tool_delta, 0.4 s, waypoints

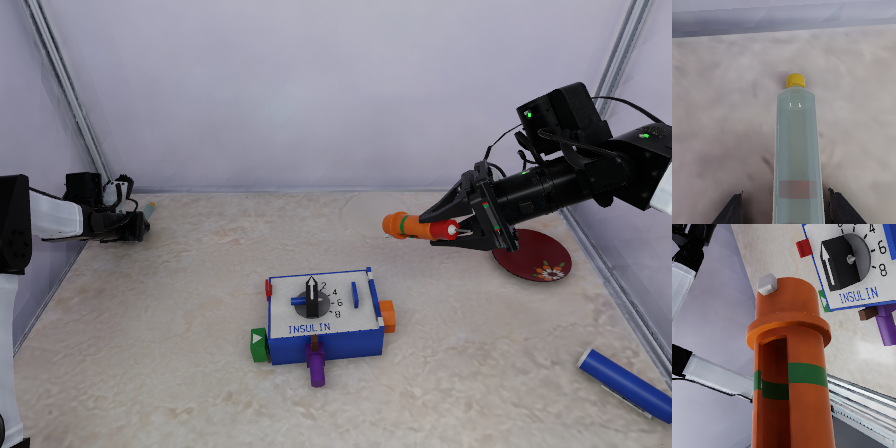R 125 370 433, -84 53 13, 49 83 -27, 32. L -465 652 773, 6 65 76, 100 -1 -6, 46. Camera 665, 0 64 77, 100 0 0

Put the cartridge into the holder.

R500500500500500500468 L501505504499500503501
